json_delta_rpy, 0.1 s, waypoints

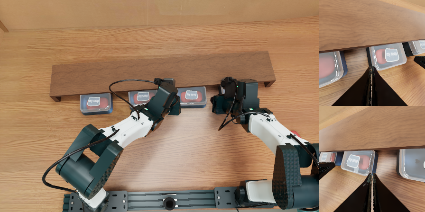R 354 -178 67, 54 39 -74, 15 -91 -37, 0. L 358 -23 66, 54 -39 -74, -20 -92 33, 0. Camera 20 36 903, 35 -1 -94, -3 -100 -1

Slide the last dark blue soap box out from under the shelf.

{"right": {"position": {"x": -37.3, "y": -55.6, "z": 21.1}, "rotation": {"roll": -0.1, "pitch": -1.1, "yaw": 0.9}}, "left": {"position": {"x": -41.7, "y": -35.9, "z": 22.4}, "rotation": {"roll": 0.2, "pitch": 0.1, "yaw": 1.4}}}
